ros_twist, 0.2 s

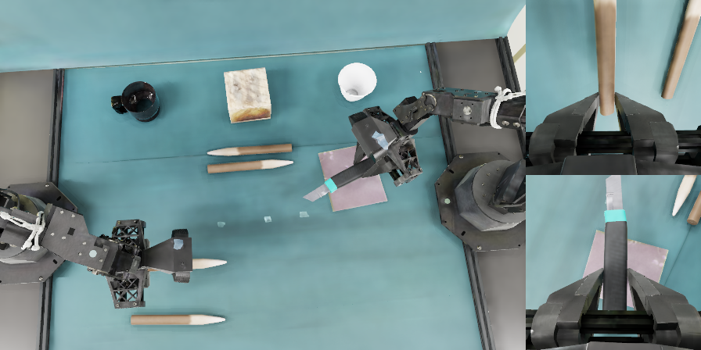R 71 -212 93, -25 45 -85, 92 40 -6, 26. L -89 228 62, 0 -3 -100, -100 0 0, 16. Camera -184 -9 965, 28 -1 -96, -7 -100 -1

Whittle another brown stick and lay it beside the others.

right_twist: {linear: {x: -0.029, y: 0.068, z: 0.115}, angular: {x: -0.21, y: 0.02, z: -0.19}}
right_gripper: {position: 0.000}
left_twist: {linear: {x: 0.008, y: -0.039, z: 0.059}, angular: {x: -0.19, y: 0.06, z: 0.43}}
left_gripper: {position: 0.001}
